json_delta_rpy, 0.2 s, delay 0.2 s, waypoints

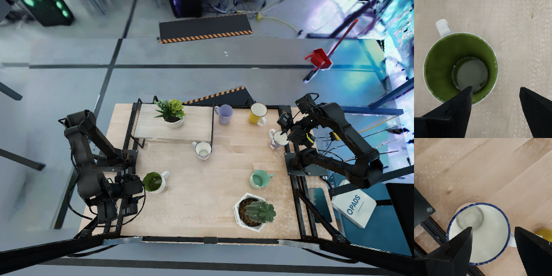R 106 -361 169, 0 29 -96, 58 78 24, 36. L -163 303 150, 13 -45 -89, -97 -23 -2, 41. Camera -253 20 932, 41 0 -91, 2 -100 0

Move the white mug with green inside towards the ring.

{"right": {"position": {"x": -12.5, "y": 27.8, "z": 10.0}, "rotation": {"roll": 7.4, "pitch": 1.8, "yaw": -11.2}}, "left": {"position": {"x": 0.4, "y": 0.3, "z": -0.8}, "rotation": {"roll": -0.1, "pitch": -0.2, "yaw": 0.0}}}
